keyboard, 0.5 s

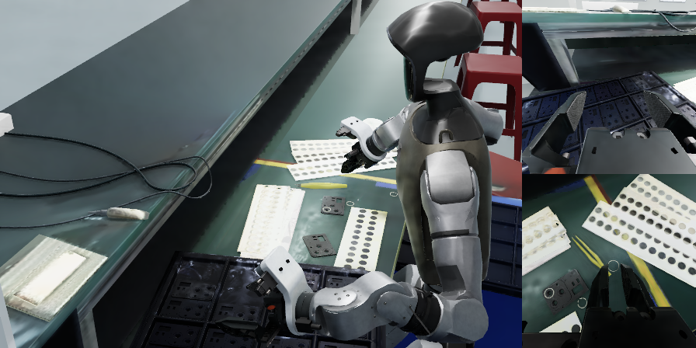R 198 718 1316, -47 76 45, 70 1 71, 16. L -33 613 724, -83 31 46, 48 -1 88, 82. Camera 764, 0 49 87, 100 0 0

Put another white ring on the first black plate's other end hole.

R> a19 f9 s94 q26 x3
